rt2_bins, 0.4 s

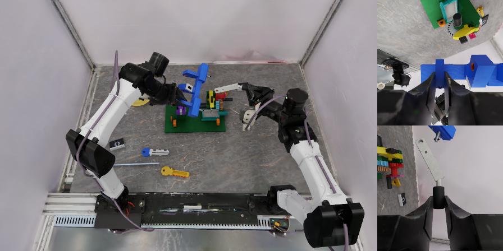R 345 -186 300, 67 72 -17, 30 -6 95, 20. L 318 53 262, 22 -40 -89, 92 -21 32, 12. Camera -160 0 962, 48 4 -88, 2 -100 -3

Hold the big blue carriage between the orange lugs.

0 116 154 146 101 80 136 255 128 128 128 127 128 128 255
